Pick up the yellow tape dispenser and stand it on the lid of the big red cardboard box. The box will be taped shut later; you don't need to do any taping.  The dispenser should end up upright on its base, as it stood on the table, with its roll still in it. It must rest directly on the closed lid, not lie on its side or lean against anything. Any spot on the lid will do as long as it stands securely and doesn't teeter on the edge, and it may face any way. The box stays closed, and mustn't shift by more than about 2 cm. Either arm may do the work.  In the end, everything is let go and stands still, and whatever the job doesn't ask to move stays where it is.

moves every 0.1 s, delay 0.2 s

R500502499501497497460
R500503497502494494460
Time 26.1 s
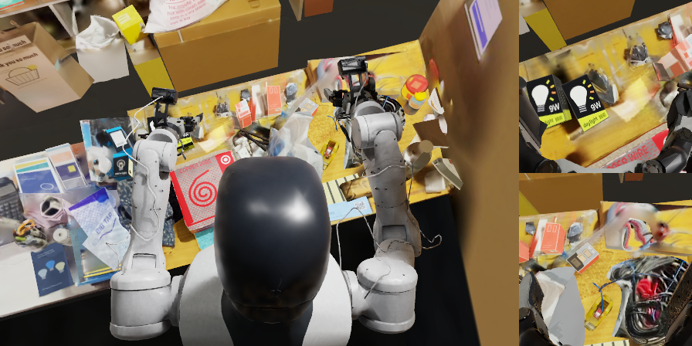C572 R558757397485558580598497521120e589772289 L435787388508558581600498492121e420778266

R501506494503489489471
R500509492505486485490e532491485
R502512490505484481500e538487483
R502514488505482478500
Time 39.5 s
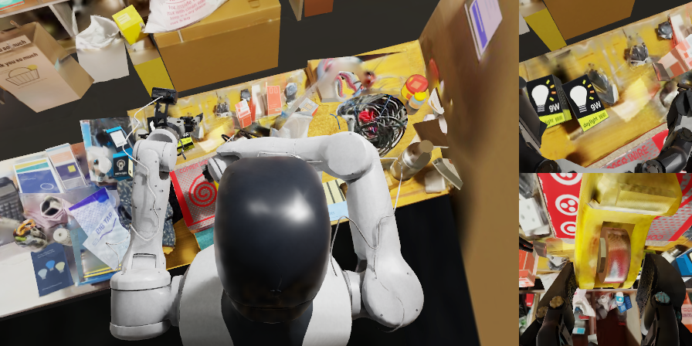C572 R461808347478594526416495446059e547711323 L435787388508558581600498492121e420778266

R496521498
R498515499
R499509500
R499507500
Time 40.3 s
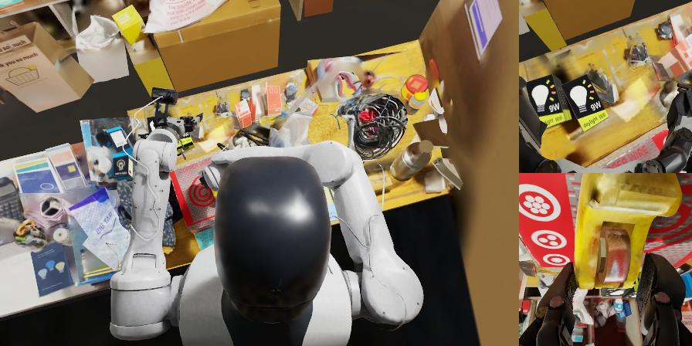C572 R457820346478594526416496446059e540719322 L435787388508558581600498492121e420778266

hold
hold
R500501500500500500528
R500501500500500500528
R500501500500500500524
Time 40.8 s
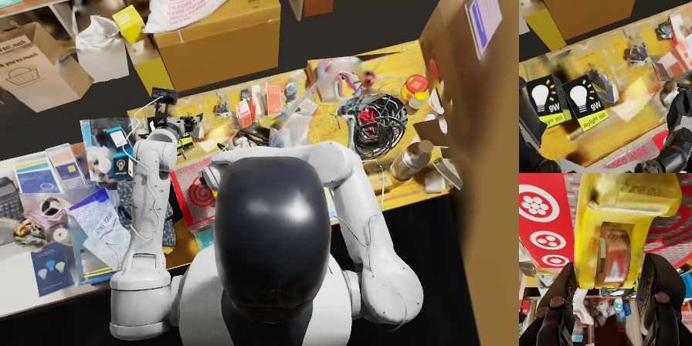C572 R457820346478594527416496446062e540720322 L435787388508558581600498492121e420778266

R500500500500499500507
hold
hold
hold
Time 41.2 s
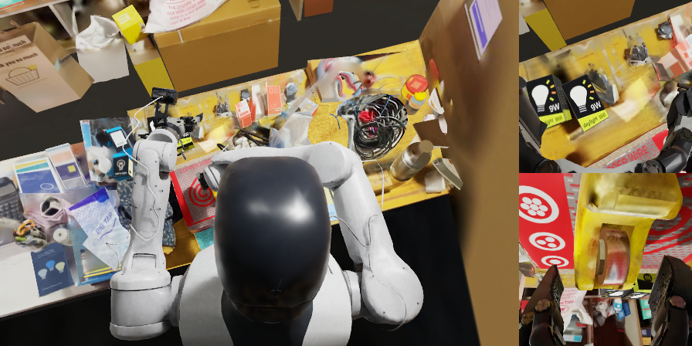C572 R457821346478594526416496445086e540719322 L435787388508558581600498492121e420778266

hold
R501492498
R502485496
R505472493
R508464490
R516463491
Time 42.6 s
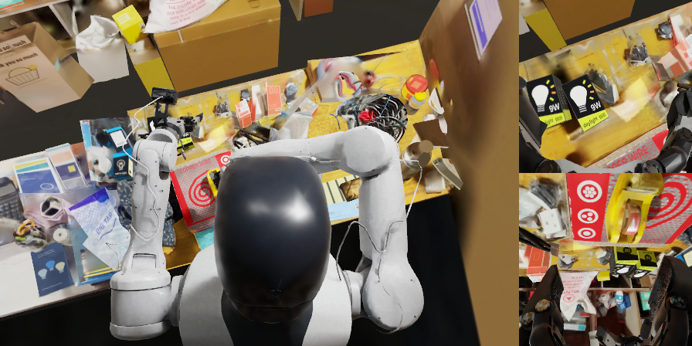C572 R471800340478594526417496445086e555699323 L435787388508558581600498492121e420778266

hold
hold
hold
hold
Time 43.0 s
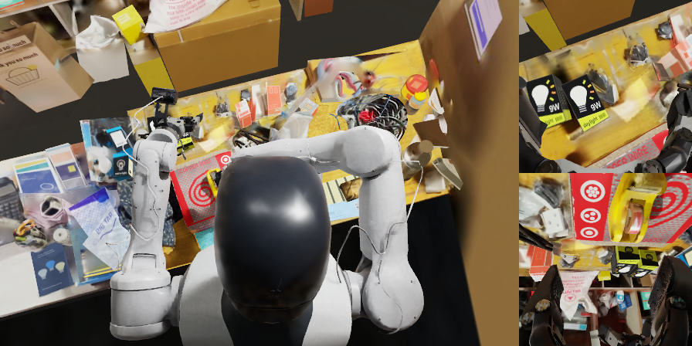C572 R472799340478594526416496445086e555697322 L435787388508558581600498492121e420778266

hold
hold
hold
hold
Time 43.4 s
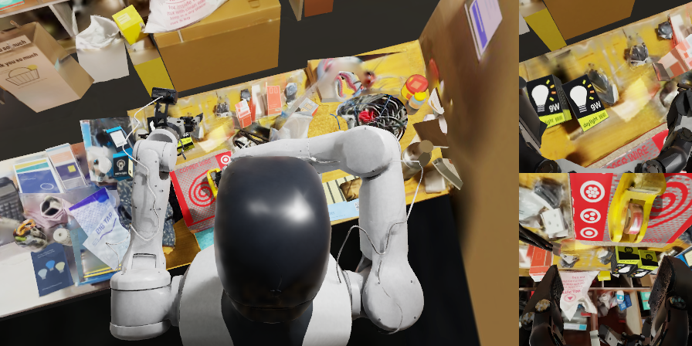C572 R472799340478594526416496445086e555697322 L435787388508558581600498492121e420778266

hold
hold
hold
hold
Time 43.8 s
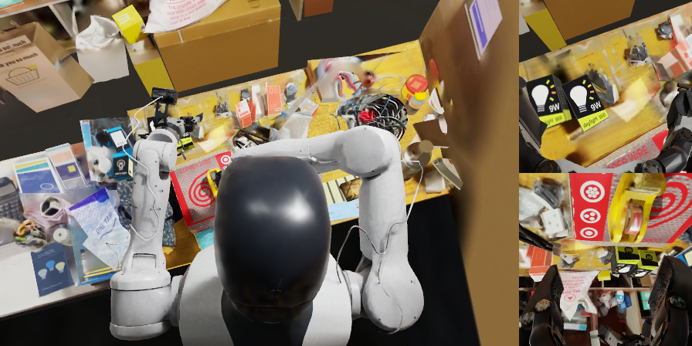C572 R472799340478594526416496445086e555697322 L435787388508558581600498492121e420778266

hold
hold
hold
hold
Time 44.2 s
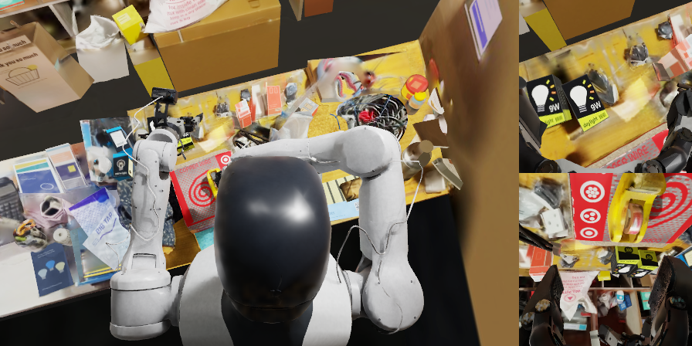C572 R472799340478594526416496445086e555697322 L435787388508558581600498492121e420778266

done
